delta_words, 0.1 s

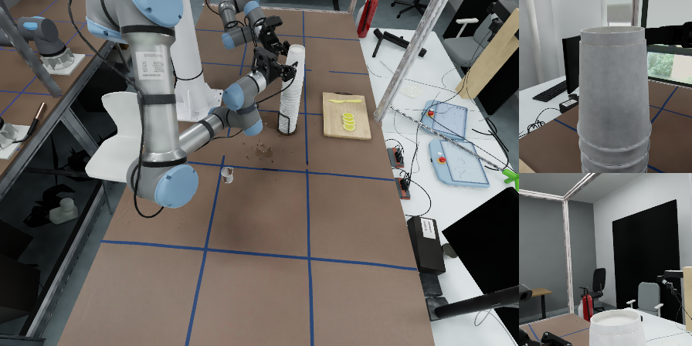R 118 580 934, 64 0 77, 76 8 -64, 87. L 119 685 1046, 46 38 -80, -87 0 -50, 88. Camera 1010, 2 82 57, 100 -2 0

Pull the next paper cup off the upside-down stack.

R right 0 open 1 L right 3 up 3 near 3 tipaway 0 close 1
